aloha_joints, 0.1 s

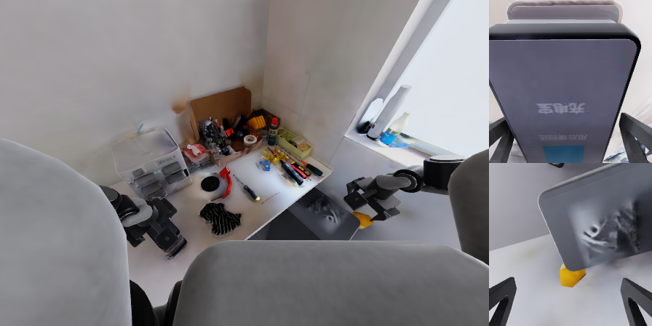R joints -31 104 -54 -132 -16 2 -52, 329 -339 138, 0 0 -100, 94 34 0, 89. L joints -74 91 -109 -120 -41 2 -42, 270 346 116, 11 15 -98, -79 61 1, 89. Torso joints 635. Base. Camera 64 59 620, 70 0 -71, 0 -100 0
[-1.297, 1.585, -1.909, -2.090, -0.709, 0.035, -0.737, 0.98, -0.534, 1.823, -0.937, -2.311, -0.277, 0.043, -0.908, 0.99, 0.635, 0.000, 0.000, 0.000]

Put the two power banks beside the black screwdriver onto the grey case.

[-1.385, 1.672, -1.901, -2.147, -0.690, -0.061, -0.815, 1.00, -0.534, 1.823, -0.937, -2.311, -0.277, 0.043, -0.908, 0.99, 0.635, 0.000, 0.000, 0.000]
